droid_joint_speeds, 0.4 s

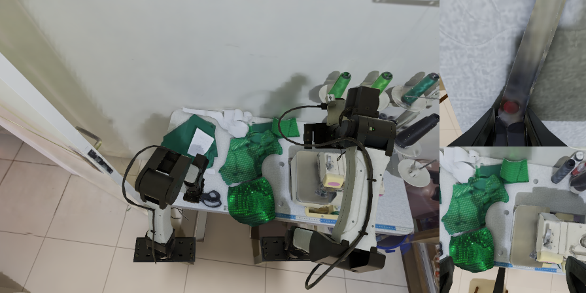R joints -14 77 99 -84 -5 -12, 273 -270 420, 47 -2 -88, 0 -100 2, 98. L joints -22 112 37 -16 0 -100, 221 130 13, -2 0 -100, 98 -20 -2, 28. Camera -81 30 1048, 46 0 -89, -1 -100 0

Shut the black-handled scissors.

[0.00, 0.00, 0.00, 0.00, 0.00, 0.00, 0.00, -0.01, -0.01, -0.02, 0.02, -0.01, -0.01, 0.75]
